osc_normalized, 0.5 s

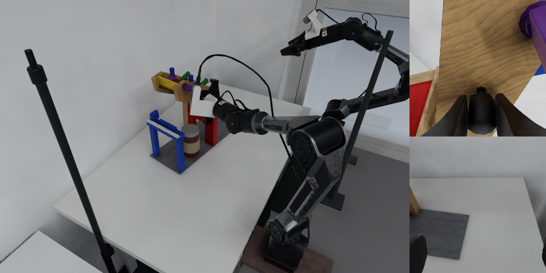R 220 -290 348, 88 -1 -48, -1 -100 0, 88. L 392 77 281, 85 -50 -16, 0 -30 95, 19. Camera -27 787 775, 38 -68 -63, -87 -49 0

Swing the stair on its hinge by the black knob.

[0.000, 0.000, 0.000, 0.000, 0.000, 0.000, -1.00, -0.034, -0.265, 0.154, -0.149, 0.019, 0.001, 0.65]
